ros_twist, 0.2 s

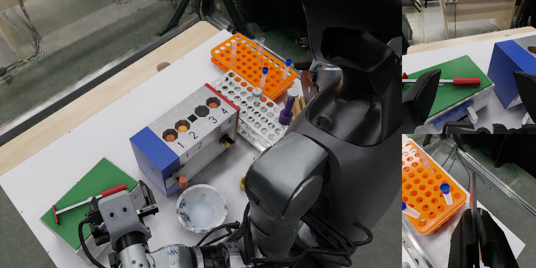R 198 -261 150, 56 -55 -62, -68 -73 4, 4. L 219 287 181, 90 -34 -26, -35 -94 1, 82. Camera -75 345 773, 41 -36 -84, -66 -75 0

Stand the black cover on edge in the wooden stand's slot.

right_twist: {linear: {x: -0.001, y: 0.004, z: -0.017}, angular: {x: 0.02, y: -0.12, z: 0.02}}
right_gripper: {position: 0.000}
left_twist: {linear: {x: 0.000, y: 0.000, z: 0.000}, angular: {x: 0.00, y: 0.00, z: 0.00}}
left_gripper: {position: 0.082}
